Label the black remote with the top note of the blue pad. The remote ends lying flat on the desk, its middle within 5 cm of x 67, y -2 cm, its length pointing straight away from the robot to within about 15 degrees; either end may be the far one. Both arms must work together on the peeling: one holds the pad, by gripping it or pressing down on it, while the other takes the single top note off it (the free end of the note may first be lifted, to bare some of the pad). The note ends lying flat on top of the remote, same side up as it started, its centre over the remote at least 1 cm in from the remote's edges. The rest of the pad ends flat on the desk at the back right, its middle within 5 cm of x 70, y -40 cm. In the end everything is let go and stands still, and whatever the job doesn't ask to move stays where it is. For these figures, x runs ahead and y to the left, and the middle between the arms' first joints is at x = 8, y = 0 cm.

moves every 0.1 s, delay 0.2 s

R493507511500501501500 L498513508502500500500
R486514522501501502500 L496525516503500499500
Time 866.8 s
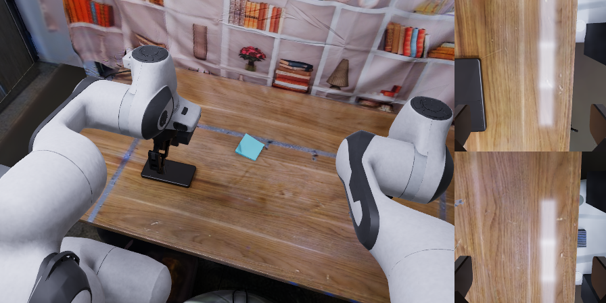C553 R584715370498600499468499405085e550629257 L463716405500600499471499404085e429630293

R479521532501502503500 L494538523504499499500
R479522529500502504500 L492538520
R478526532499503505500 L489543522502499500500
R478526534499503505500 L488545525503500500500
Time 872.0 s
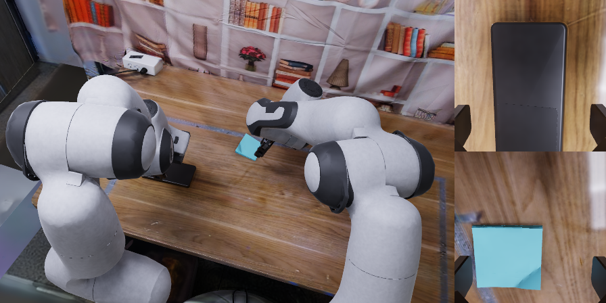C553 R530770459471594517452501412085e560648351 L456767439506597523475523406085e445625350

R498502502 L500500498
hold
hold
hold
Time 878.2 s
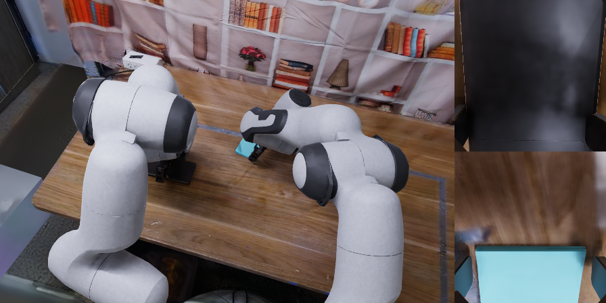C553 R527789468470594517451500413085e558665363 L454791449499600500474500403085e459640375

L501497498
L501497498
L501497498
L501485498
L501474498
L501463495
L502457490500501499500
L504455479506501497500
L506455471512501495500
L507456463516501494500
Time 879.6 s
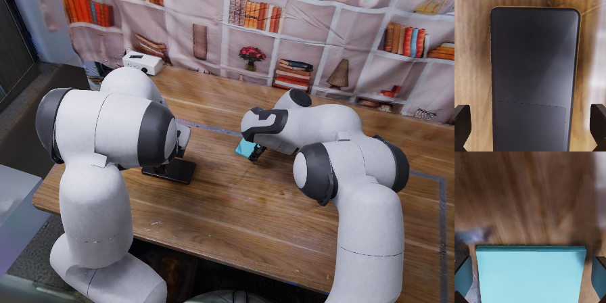C553 R527789468470594517451500413085e558665363 L454772445503598519476519405085e451629358

L503494492501503499500
L502497496
L501498497
L501498497
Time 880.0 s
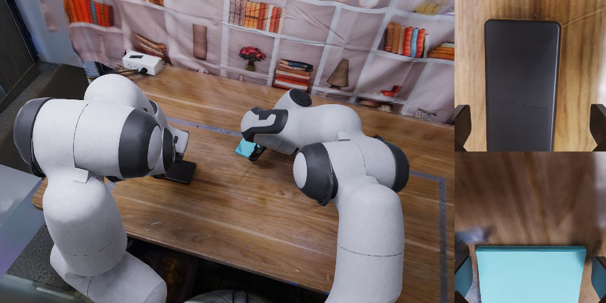C553 R527789468470594517451500413085e558665363 L455768440506597523477524406085e447626351

L501498497
L501498497
L501498498
L500498499
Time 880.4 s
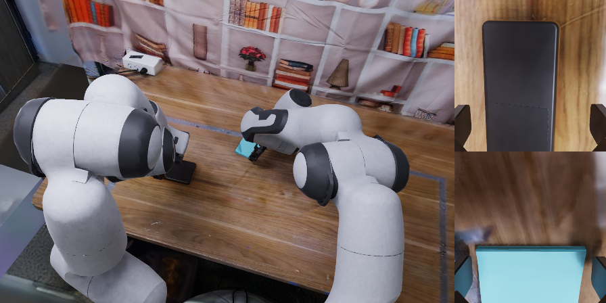C553 R527789468470594517451500413085e558665363 L455768440506597523475524406085e447626351

hold
hold
hold
hold
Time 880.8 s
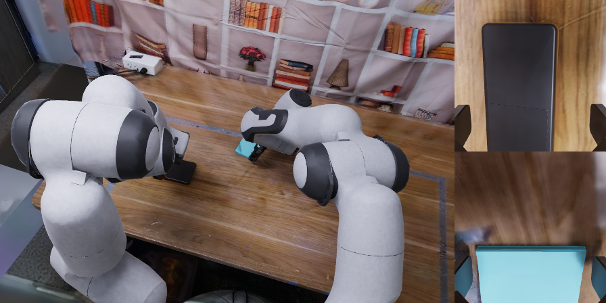C553 R527789468470594517451500413085e558665363 L456767439506597523474524406085e446625350

hold
L496512507
L492523514
L490535519
L489546524499500501500
L492554522
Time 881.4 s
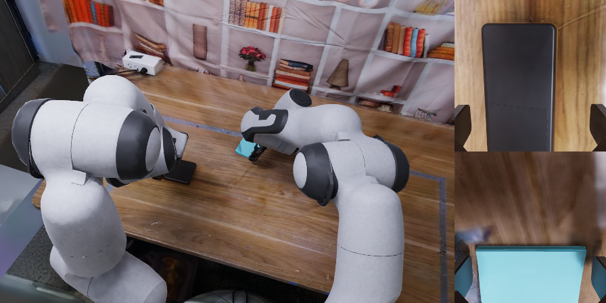C553 R527789468470594517451500413085e558665363 L455768439508597524473526407085e447626352

L496557519498499502500
L499549515498498501500
L502541513498498500500
L503534512498497499500
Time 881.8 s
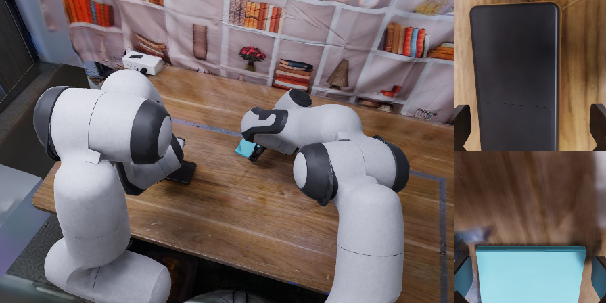C553 R527789468470594517451500413085e558665363 L452778442507597525471526408085e450630362

L504525513499497499500
L504519513
L505516513
L505515513
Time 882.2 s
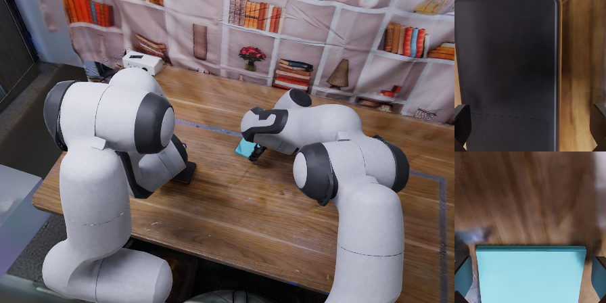C553 R527789468470594517451500413085e558665363 L452784444506597523471524407085e450634370

L506516515497498500500
L506517516496498500500
L507518516495497500500
L507519514492497501500
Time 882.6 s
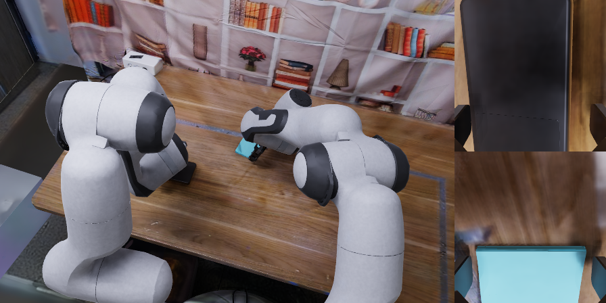C553 R527789468470594517451500413085e558665363 L452784446506597524471524407085e451635370

L506521513489497502500
L505521512486497503500
L503521513486497504500
L502520512486497505500
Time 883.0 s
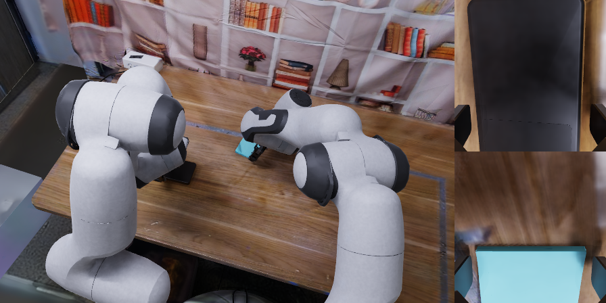C553 R527789468470594517451500413085e558665363 L453785448506598517471518406085e455636371

L501519512486498506500
L500518510489498505500
L500517510493498504500
L500516508496497503500
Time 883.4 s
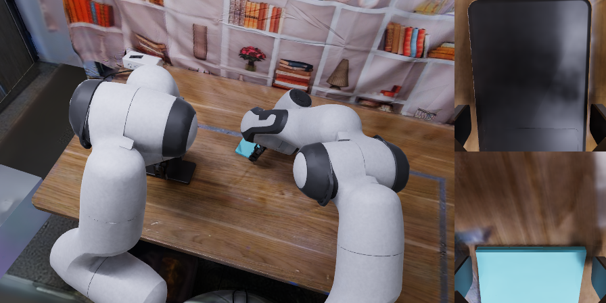C553 R527789468470594517451500413085e558665363 L454786449503600504471505405085e460638372

L499515506497497503500
L500514505497498503500
L500514505497498503500
L500514505498498502500
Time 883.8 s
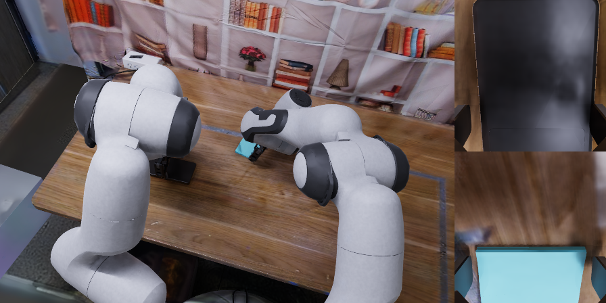C553 R527789468470594517451500413085e558665363 L454787450502600502471503404085e461639373

L499514504
L499512501
L499509500
L500505500
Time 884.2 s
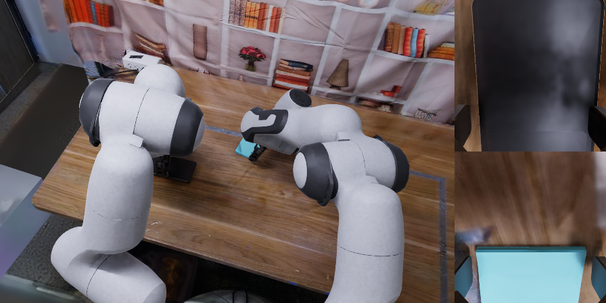C553 R527789468470594517451500413085e558665363 L454788451501600501472501404085e462640374

hold
hold
L502498500
L502498500
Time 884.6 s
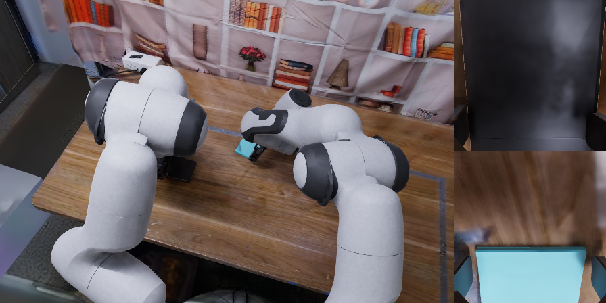C553 R527789468470594517451500413085e558665363 L454791451499600499472499404085e464642376

L502498500
L502498500
L502498500
L502498499
L501498499
L501498499
L500498498
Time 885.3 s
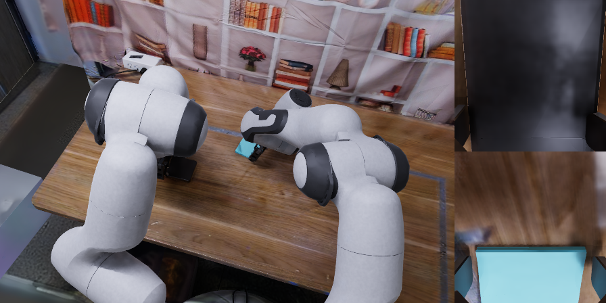C553 R527789468470594517451500413085e558665363 L454791451500600500473500404085e464642376

L500498498
L500486498
L500474498
L500464496
L499457491500501500500
L499454480506501499500
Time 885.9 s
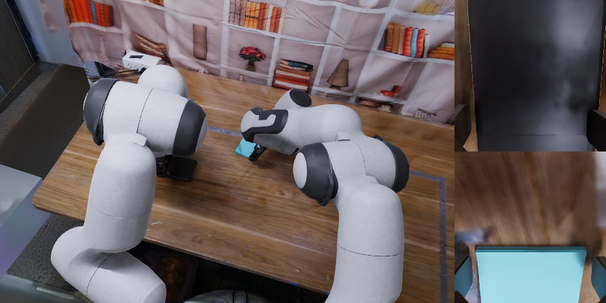C553 R527789468470594517451500413085e558665363 L455788453501600501473502404085e463641374

L500454471511501497500
L501455462516501496500
L502457457518501495500
L503468462512502496500
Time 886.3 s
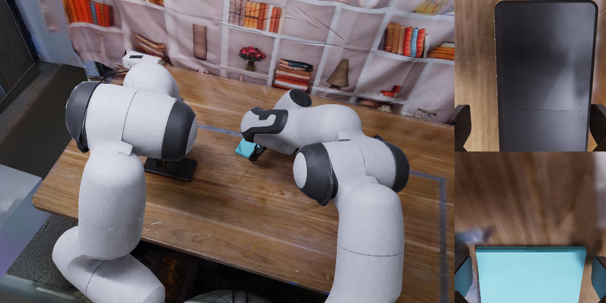C553 R527789468470594517451500413085e558665363 L455777453503599510474511404085e458634366

L503479471506503497500
L503489482502503498500
L501495491501503500500
L500499494500503501500
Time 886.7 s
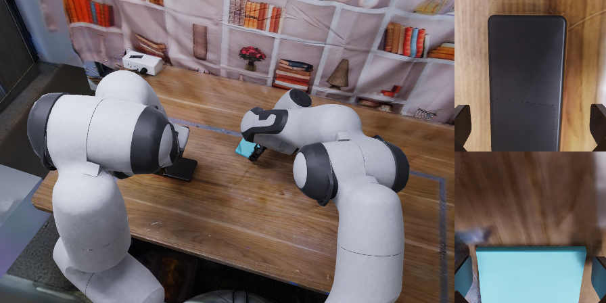C553 R527789468470594517451500413085e558665363 L455768444506597523476524406085e450627354

L500500494500503501500
L500500495500503501500
L499499496
L499498498
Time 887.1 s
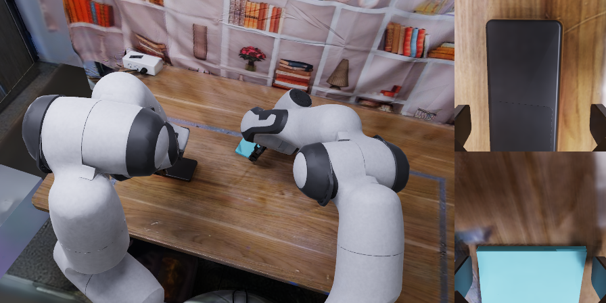C553 R527789468470594517451500413085e558665363 L456768443507597523475524406085e449626353

L499497499
L500497499
L501498499
hold
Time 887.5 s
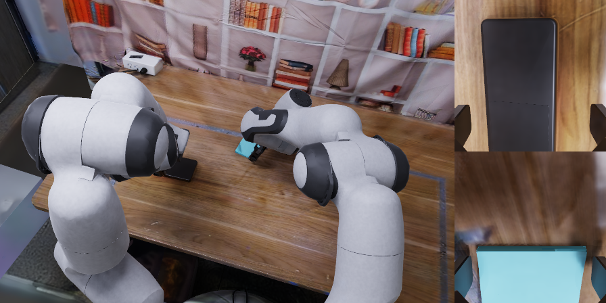C553 R527789468470594517451500413085e558665363 L455768443506597523473524407085e449626353

hold
hold
hold
hold
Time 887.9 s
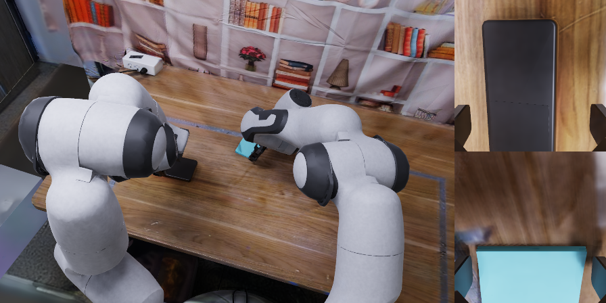C553 R527789468470594517451500413085e558665363 L455767442507597524473525407085e448626352

L498512507
L495524513
L493536518
L490547523499498502500
L491555521498498503500
L494557518498498503500
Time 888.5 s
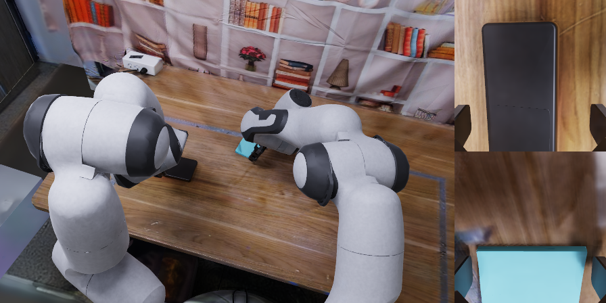C553 R527789468470594517451500413085e558665363 L455769443510596525473527407085e450627355

L497548515498498502500
L499540513498498501500
L500533513
L501525513
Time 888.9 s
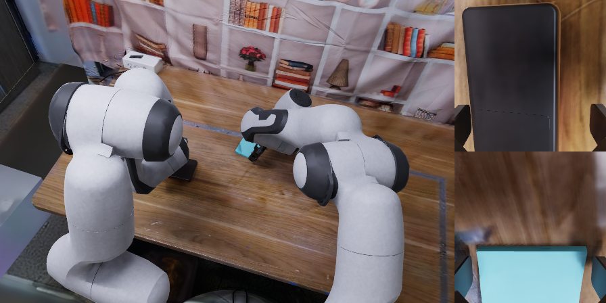C553 R527789468470594517451500413085e558665363 L453780445507597524472525407085e454633366

L501520513
L502517513
L502516514
L503516516498497500500
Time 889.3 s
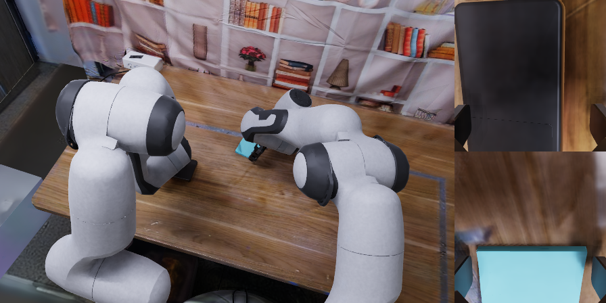C553 R527789468470594517451500413085e558665363 L453784447507597523472524407085e454635370

L503517516496497501500
L503518515495497501500
L504520514492497502500
L504521512489498503500
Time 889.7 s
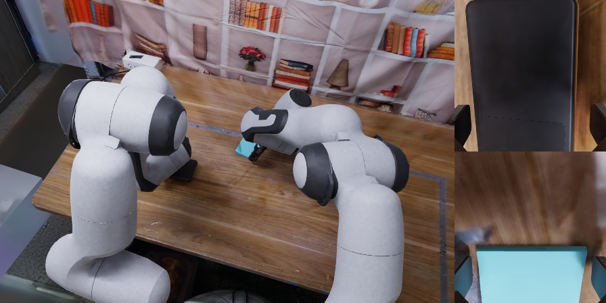C553 R527789468470594517451500413085e558665363 L454784449507597523472524407085e456636371

L503522512486498504500
L501521512486498505500
L500520512486497505500
L499519512486498506500
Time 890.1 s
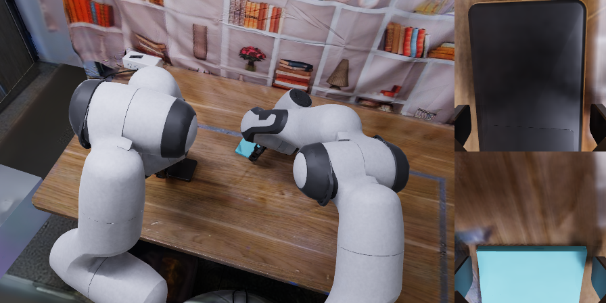C553 R527789468470594517451500413085e558665363 L455785450506599513472514405085e460637371

L498518511490498505500
L498517510494498504500
L498517508496498503500
L498516505497498503500
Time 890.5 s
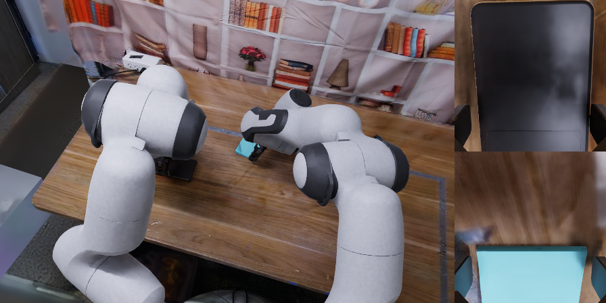C553 R527789468470594517451500413085e558665363 L456786452503600503471503404085e464640372

L498514505497498503500
L498514505497498503500
L498514505498498503500
L498514504498499502500
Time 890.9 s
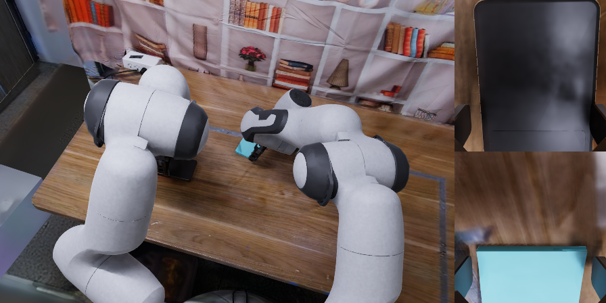C553 R527789468470594517451500413085e558665363 L455787452502600501472502404085e465641373

L498513502
L498512501
L498510501
L499507501
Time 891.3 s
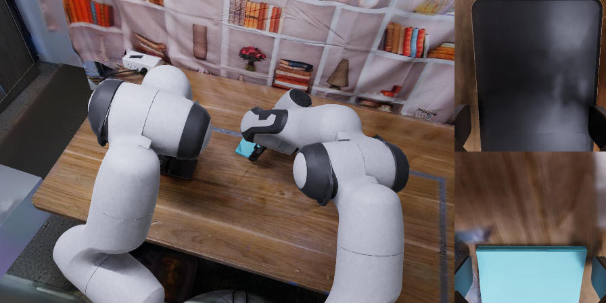C553 R527789468470594517451500413085e558665363 L455788453501600500473501404085e466642375

L500503501
hold
hold
L502499500
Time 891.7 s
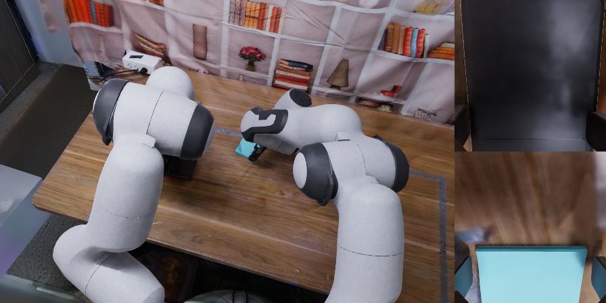C553 R527789468470594517451500413085e558665363 L455790453500600499473499404085e467644376

L502499500
L502499499
hold
hold
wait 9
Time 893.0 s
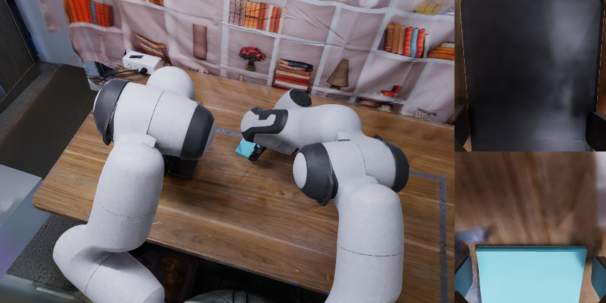C553 R527789468470594517451500413085e558665363 L455791453500600499473499404085e467644376

L499487500
L499475500
L500464497501500500500
L499456494
L500452484507501499500
L500453474513501497500
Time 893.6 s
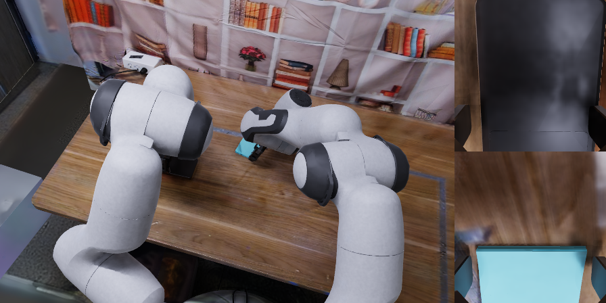C553 R527789468470594517451500413085e558665363 L456786455501600501474501403085e466641374

L501455464518501496500
L501456457519502495500
L502467462513503496500
L502478471507503497500
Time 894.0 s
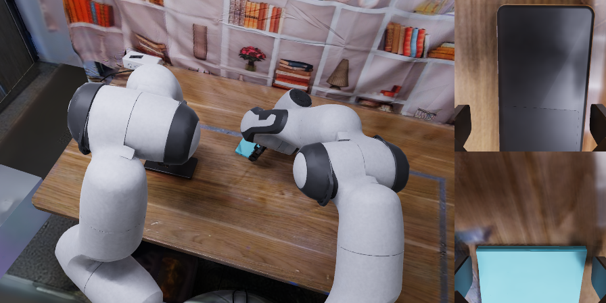C553 R527789468470594517451500413085e558665363 L456774453503599514476515404085e460633364

L501488483503504499500
L499494491502504501500
L498497495501504502500
L497498496501504502500
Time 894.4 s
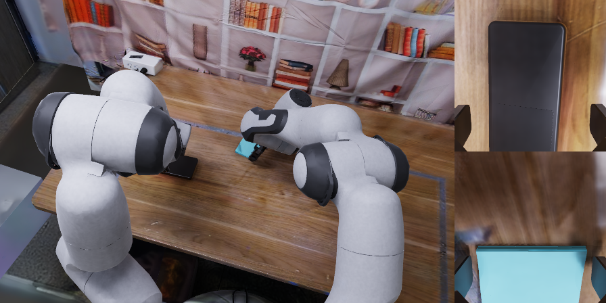C553 R527789468470594517451500413085e558665363 L457768446507597522478523405085e452627355

L498498496501503501500
L499498496
L500498497
L500497498
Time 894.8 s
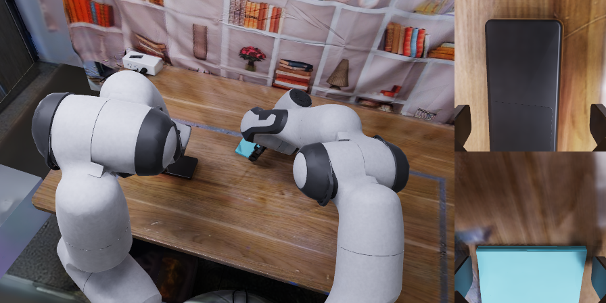C553 R527789468470594517451500413085e558665363 L456768446506597523475524406085e452627354

L500497500
hold
hold
hold
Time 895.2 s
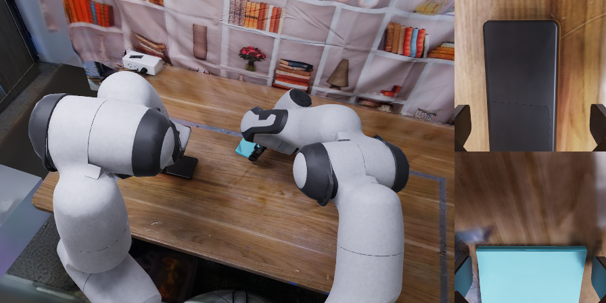C553 R527789468470594517451500413085e558665363 L456767445506597523474524407085e451627353

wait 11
L497513506
L494525512
L492537516
L490546521
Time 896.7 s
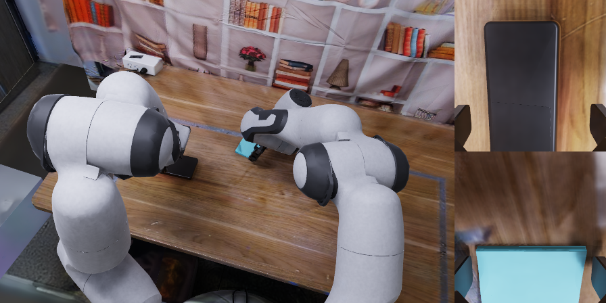C553 R527789468470594517451500413085e558665363 L456768445508597524474525407085e451627354

L492551520499498504500
L495551518500498504500
L498541514500498503500
L500532513
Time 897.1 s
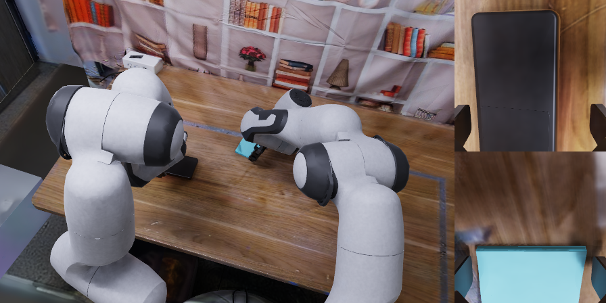C553 R527789468470594517451500413085e558665363 L454777447509597523473524407085e455631362

L500525513
L500516514
L500512514
L500509514
